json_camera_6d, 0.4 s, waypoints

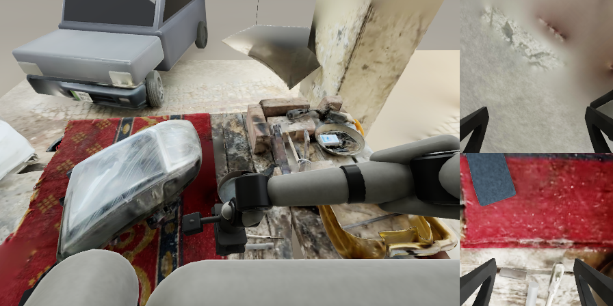R -20 224 591, -23 69 68, -16 -72 68, 72. L -478 576 509, -32 79 52, 71 -16 69, 89. Base. Camera 661, -1 -69 -72
{"right": {"position": [-0.020, 0.224, 0.591], "rotation": [-0.959, -0.049, -0.280, -0.160, -0.719, 0.677], "gripper": 0.072}, "left": {"position": [-0.478, 0.576, 0.509], "rotation": [-0.628, -0.590, 0.508, 0.707, -0.160, 0.689], "gripper": 0.089}, "base": [0.000, 0.000, 0.000]}

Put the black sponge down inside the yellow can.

{"right": {"position": [-0.087, 0.262, 0.548], "rotation": [-0.898, 0.099, -0.429, -0.379, -0.670, 0.638], "gripper": 0.073}, "left": {"position": [-0.478, 0.576, 0.509], "rotation": [-0.628, -0.590, 0.508, 0.707, -0.160, 0.688], "gripper": 0.089}, "base": [0.000, 0.000, 0.000]}
